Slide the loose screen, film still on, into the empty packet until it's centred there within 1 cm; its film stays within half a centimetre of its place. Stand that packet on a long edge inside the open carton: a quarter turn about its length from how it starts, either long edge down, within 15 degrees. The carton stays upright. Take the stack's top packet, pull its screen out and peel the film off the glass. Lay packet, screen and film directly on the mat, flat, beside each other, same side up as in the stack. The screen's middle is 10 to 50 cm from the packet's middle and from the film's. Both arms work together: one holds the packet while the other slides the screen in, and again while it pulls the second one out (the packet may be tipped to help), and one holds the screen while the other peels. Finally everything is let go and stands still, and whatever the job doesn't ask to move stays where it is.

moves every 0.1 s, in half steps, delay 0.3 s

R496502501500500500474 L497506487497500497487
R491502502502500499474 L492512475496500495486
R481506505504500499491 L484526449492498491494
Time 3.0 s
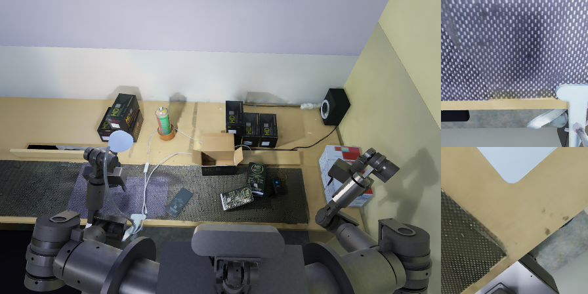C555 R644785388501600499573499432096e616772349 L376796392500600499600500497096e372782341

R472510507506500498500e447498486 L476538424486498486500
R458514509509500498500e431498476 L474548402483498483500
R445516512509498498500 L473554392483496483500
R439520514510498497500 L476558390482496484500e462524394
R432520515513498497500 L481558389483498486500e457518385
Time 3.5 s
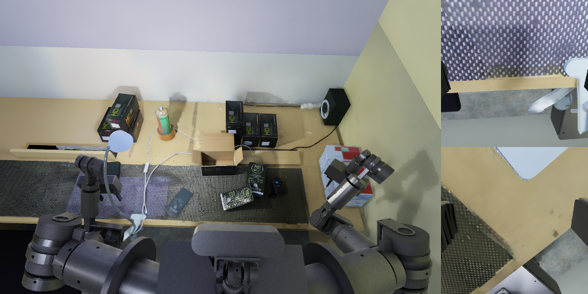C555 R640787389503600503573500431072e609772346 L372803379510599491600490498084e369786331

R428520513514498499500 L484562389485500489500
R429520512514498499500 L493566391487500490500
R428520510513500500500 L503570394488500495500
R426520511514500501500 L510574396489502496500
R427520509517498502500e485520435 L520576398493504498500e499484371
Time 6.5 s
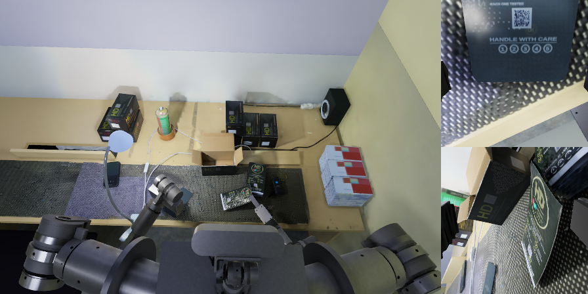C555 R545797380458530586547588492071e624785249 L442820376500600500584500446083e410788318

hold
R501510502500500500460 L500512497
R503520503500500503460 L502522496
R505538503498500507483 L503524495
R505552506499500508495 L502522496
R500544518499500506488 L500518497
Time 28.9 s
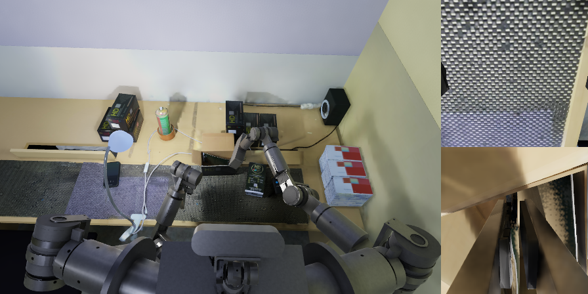C555 R518806439469594510471500404006e577738359 L459805384500600500498500400086e441773320

R500500500499500498512
hold
hold
hold
hold
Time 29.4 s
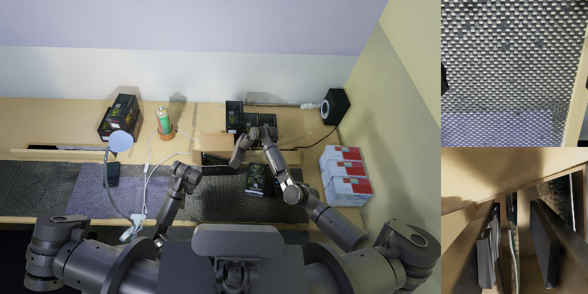C555 R517807439469595509471500404018e577737360 L459805384500600500498500400086e441773320

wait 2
R500490500
R500480500
R500460500
R500442500
R507428499503496497540
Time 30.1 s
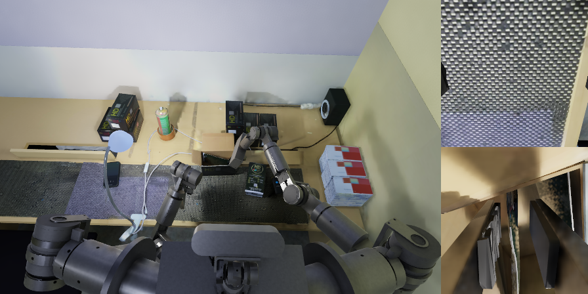C555 R518805439469595509471500404018e576737360 L459805384500600500498500400086e441773320

R514422499505494496540
R541454490514474483540
R567486481523454468538
R581502472528444459521
R588508469530438455500e520588455
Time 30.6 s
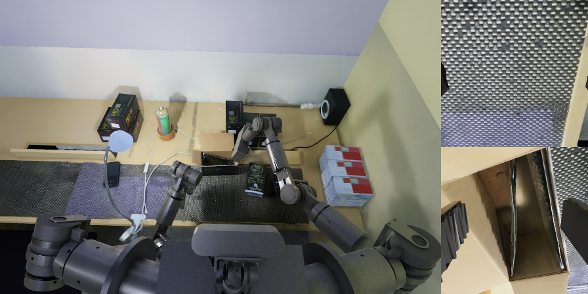C555 R521789438473596510477504403067e573736358 L459805384500600500498500400086e441773320

R583516465529436453500e538598455
R583522468529434453500
R566528464526434453500
R553534461525434451500
R535536461523434452500
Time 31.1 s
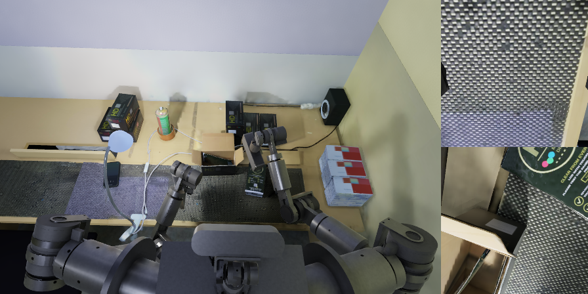C555 R543790431501596529539527412096e577754347 L459805384500600500498500400086e441773320

R519540461521434454500
R504538468517444460500
R498532473514454467500
R496520483511468478500
R498514488504480486500
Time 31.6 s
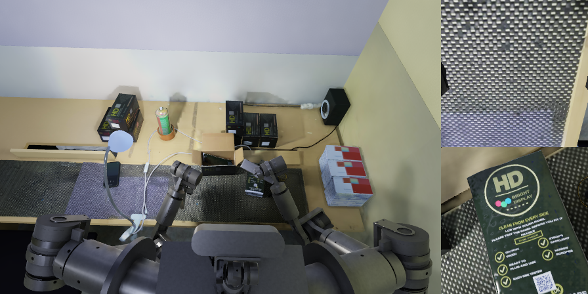C555 R553798422514582555590512459096e592776333 L459805384500600500498500400086e441773320

R498506494502490493500
hold
hold
hold
hold
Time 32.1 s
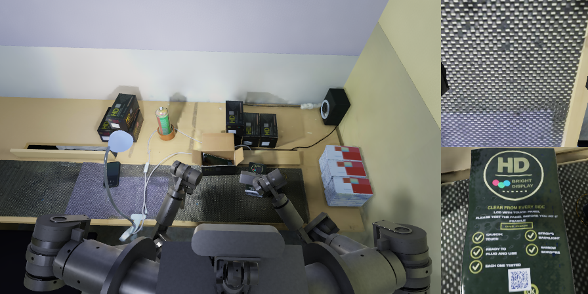C555 R552802418513576563598500481096e599781328 L459805384500600500498500400086e441773320

R503510503
R504520507
R503532510
R505538512
R504532507
R503524503
R503518503
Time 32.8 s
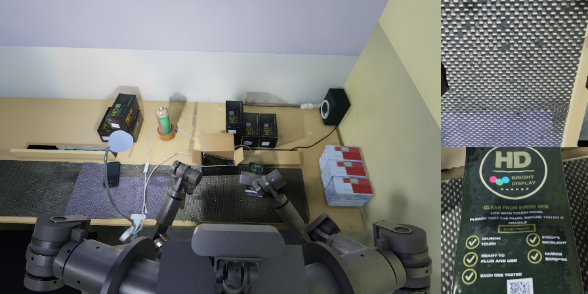C555 R552807420513576564598500481096e601782327 L459805384500600500498500400086e441773320

R501516504
R498510501
hold
hold
hold
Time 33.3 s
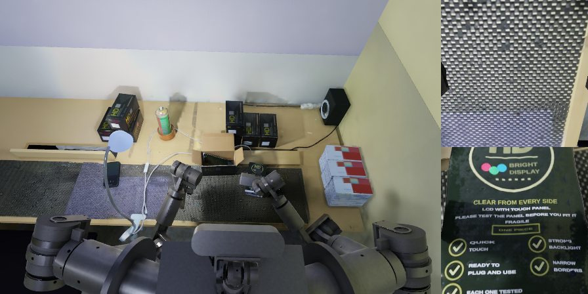C555 R553812421513576563598500480096e602783327 L459805384500600500498500400086e441773320

R501498502
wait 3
R500500500500500500483
R500500500500500500483
R500500500500500500491
R500500500500500500491
R500500500500500500491
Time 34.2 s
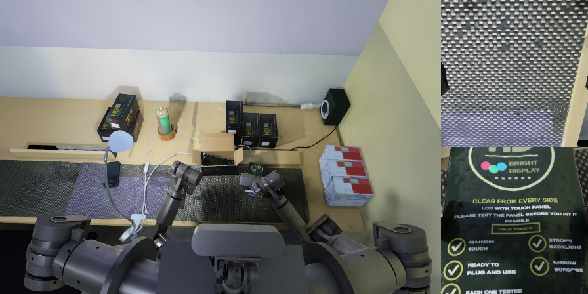C555 R553812421513576563598500481089e602783327 L459805384500600500498500400086e441773320

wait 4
R500488500
R499474498
R495464478500496500490 Le474510516
R494460458498492501490 Le467514522
R471474446495466497490 L496500501
R450486440491442492490
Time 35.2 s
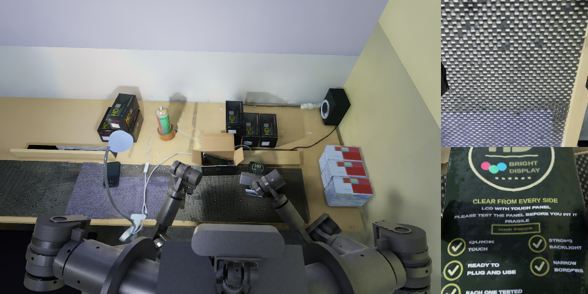C555 R553809420513576563598499481088e602783327 L459805384500600500498500400086e440774320

R441492438491430492490 Le467512522
R432492437492422494490 Le459514529
R426496439493420495490 L496502501
R424500443493420495490e517498517
R426504445493422498490e508494519
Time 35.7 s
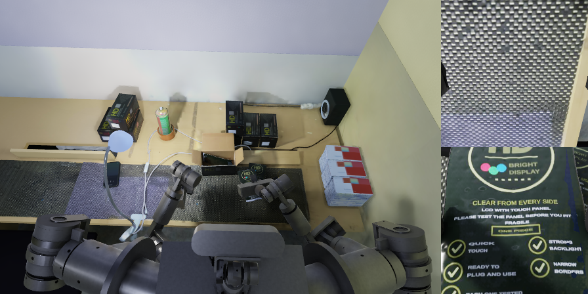C555 R541803405487581558596495528088e608785326 L459805384500600500498500400086e435776324

R423506444493422501490 Le462510526
R426510445496422501490 Le459510529
R427510443497422503490 L495500504
R440512449496432498490
R450512458495444494490
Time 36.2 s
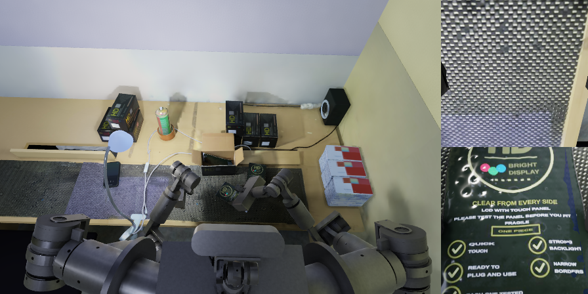C555 R519804388454584528548497588089e612783332 L459805384500600500498500400086e430777327

R467516478494470471490 Le469506523
R482518497498494450490e394436541 Le468506524
R484508500501498460490e408444524
R487504497501500473490
R494504499500500484490
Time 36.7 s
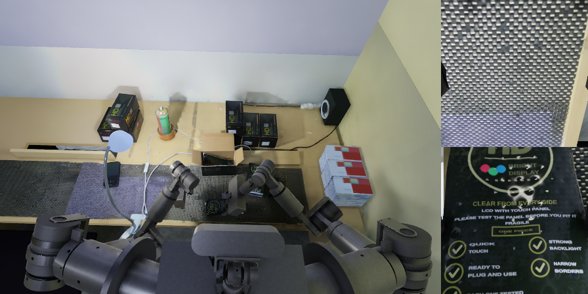C555 R507809378461592501503500600089e603775343 L459805384500600500498500400086e427778329

R494498499 Le474504519
L510502497e478502518
R500502500 L519506495
R506514501500500510490 L544512484
R510524500501500523490 L563518479
